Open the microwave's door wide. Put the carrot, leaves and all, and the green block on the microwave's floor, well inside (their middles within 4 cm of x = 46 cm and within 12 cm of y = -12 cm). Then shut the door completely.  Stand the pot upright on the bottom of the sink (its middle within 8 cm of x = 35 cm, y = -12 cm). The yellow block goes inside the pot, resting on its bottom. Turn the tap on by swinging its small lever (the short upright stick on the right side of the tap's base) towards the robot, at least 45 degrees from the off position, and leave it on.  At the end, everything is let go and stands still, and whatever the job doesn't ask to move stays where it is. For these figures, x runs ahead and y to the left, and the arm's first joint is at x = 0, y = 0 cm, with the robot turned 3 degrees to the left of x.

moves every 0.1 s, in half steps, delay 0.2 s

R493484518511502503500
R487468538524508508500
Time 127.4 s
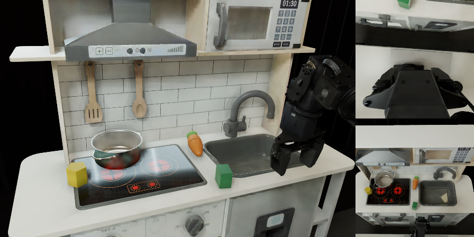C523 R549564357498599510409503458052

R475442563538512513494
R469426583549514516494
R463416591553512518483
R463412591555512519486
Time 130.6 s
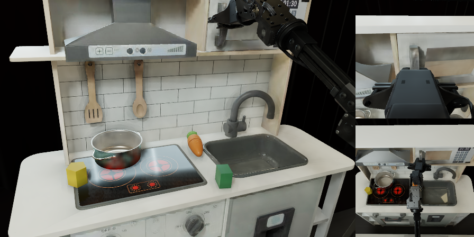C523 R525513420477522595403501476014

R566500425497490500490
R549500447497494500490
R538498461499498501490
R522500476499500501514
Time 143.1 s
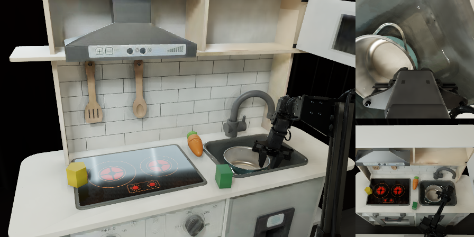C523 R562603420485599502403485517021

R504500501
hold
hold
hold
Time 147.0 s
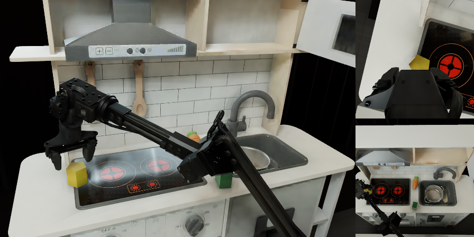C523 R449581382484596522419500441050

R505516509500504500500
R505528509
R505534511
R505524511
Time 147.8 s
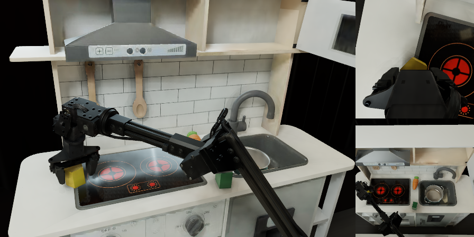C523 R449591384486597522418501443045

R503494503501500501489
R501494504501500501489
R501492504501500501489
R501494501
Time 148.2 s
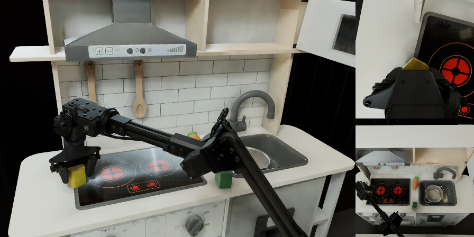C523 R450591384486597522418501443039

R501496501
R500496500
hold
hold
hold
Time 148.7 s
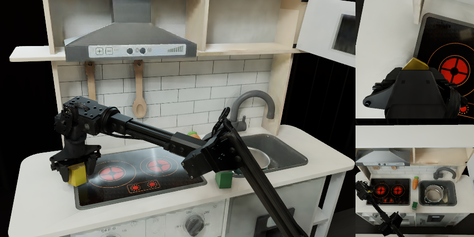C523 R450590384486596522418501443039

R500476492
R500452483496496499490
R521438491494498497490
R540442501492502497490
R576464518483508488490
R605480537478512485490
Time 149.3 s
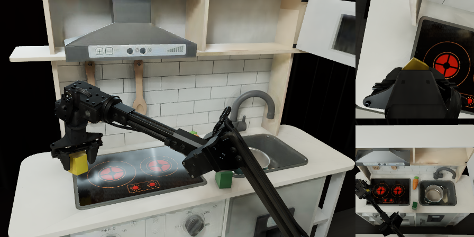C523 R452582384487597521417502444039

R628492552478518485490
R635496553479520490490
R638492551485522495490
R640490551492522497490
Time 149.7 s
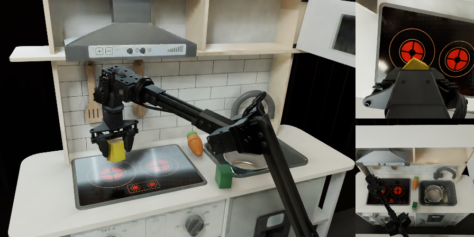C523 R473579391498600509413503451039

R643490551499520499490
R642488555506520500490
R642492555511522503490
R639498558515522505490
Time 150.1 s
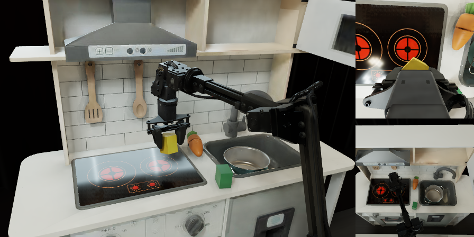C523 R498579400503600503408504462039

R636512558517522506490
R633524558518524510490
R622548549515524510490
R612566545514524509490
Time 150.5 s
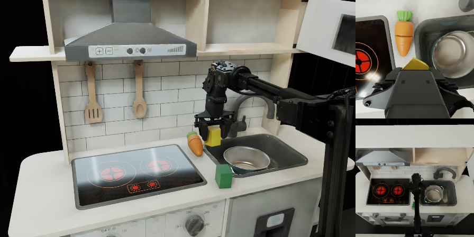C523 R527580414500599514403503477039

R577580526507518507490
R551592512501512504490
R523586500
R507580496
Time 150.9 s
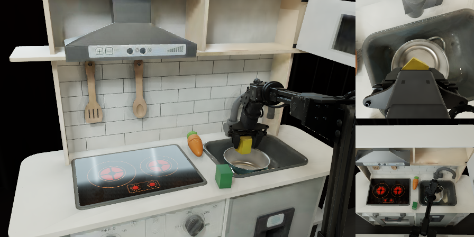C523 R547591423499596527400501491039

R499556496
R497540497
R497522497497500503514
R497512497497500503510
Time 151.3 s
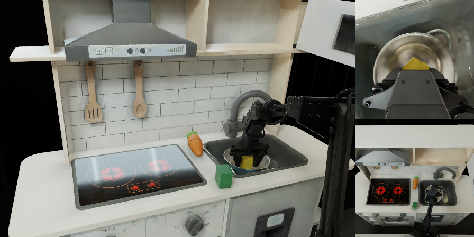C523 R549603423498596527400501491039

R499508499499500501506
R497508497
R497508497
R496506499
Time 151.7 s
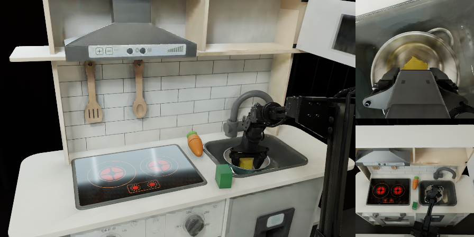C523 R549605423498596527400500492048

R499506499
R499506499
R499504499
hold
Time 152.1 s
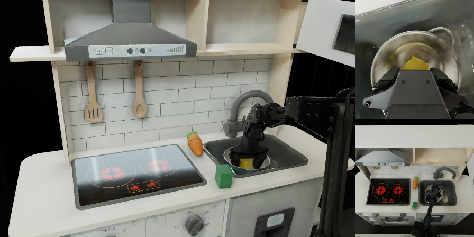C523 R548605422498596526400500491048

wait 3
R499466501
R496434504503500500500
R498406510511496503487
R500388517520492509487
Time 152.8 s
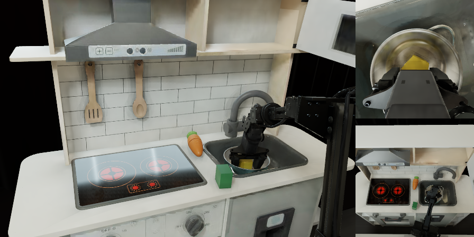C523 R548605422498597524400500491048

R506414533538486513471
R519446546553482515477
R527462557563486517481
R530470557568490518491
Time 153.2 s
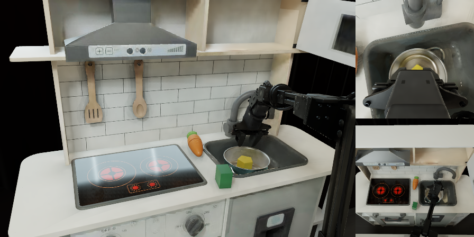C523 R547589426489593536402495483026

R527474549559496515500
R525480537546502511500
R516478534541502508500
R507474530538502508500
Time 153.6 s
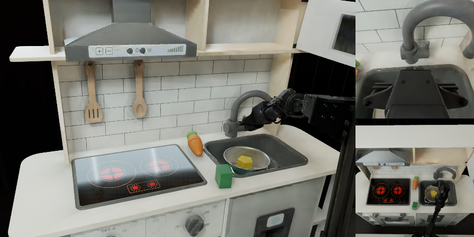C523 R550582439471560574406494468003

R496478540531502506500
R491482548525504503500
R482496556516502502500
R479504559506500500500
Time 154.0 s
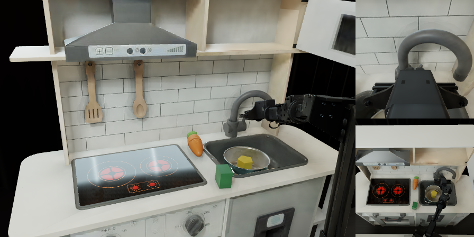C523 R552576447470536588405499468003

R476510548
R477512536
R488506520
R493502507
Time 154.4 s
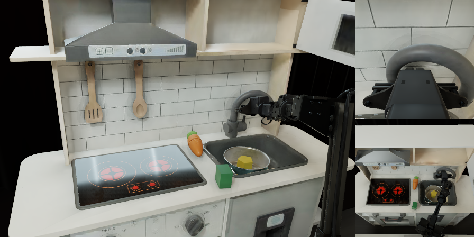C523 R550576457472531591405500470003

R496496501
R496496501
R493496501
R496496501
hold
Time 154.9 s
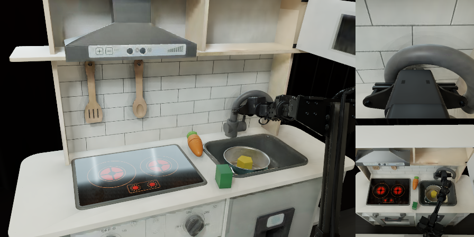C523 R549577459471532590405500470003

hold
hold
R504504496
R507512493
R513508485501500501500
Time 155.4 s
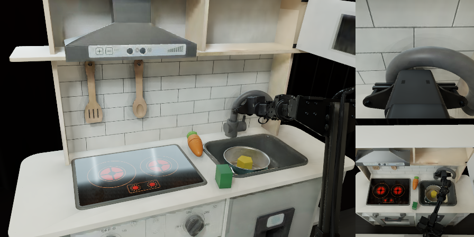C523 R549577459471531590405500470003

R517504475503500503500
R520502469
R519514465
R516516471
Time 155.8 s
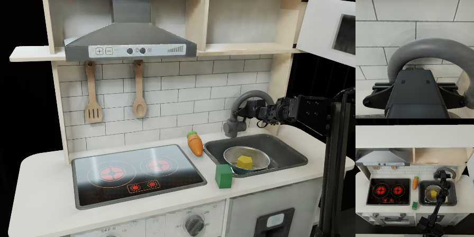C523 R549578457471530591405501469003

R513514479
R510508485
R509500489
R507494493
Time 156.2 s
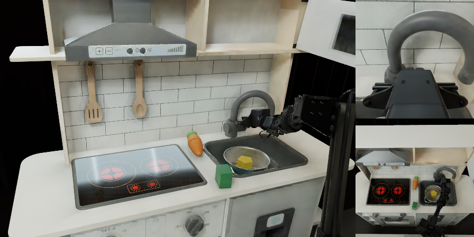C523 R551584452471531590405500469003

R504492496
R506490497
R506492497
R504492496
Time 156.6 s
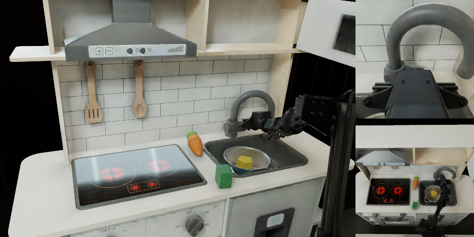C523 R552585451471532590405500469003

R501494499
R501496499
hold
hold
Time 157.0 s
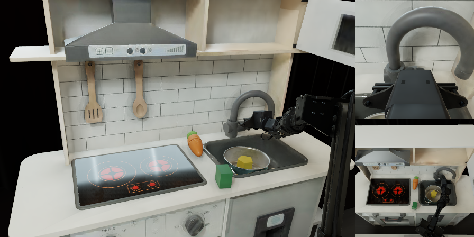C523 R552584451471531591405500469003

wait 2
R500486483
R505468468497500500500
R488458459493498498500
R471458456490496496500
R454464464487494496513
